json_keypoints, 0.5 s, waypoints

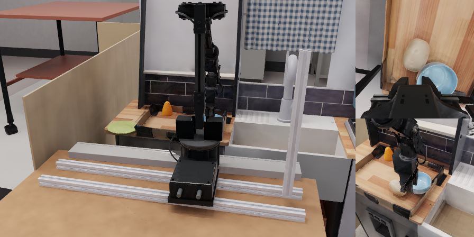R 253 3 45, 1 0 -100, 99 17 1, 22. Camera -806 -104 483, 91 18 -38, 19 -98 0
{"arm": {"points": [252.6, 2.5, 165.3, 232.7, -0.7, 45.2, 274.2, 6.5, 45.5]}}

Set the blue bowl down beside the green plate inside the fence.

{"arm": {"points": [252.1, -2.2, 161.1, 233.5, -5.1, 40.8, 274.0, 1.4, 41.4]}}
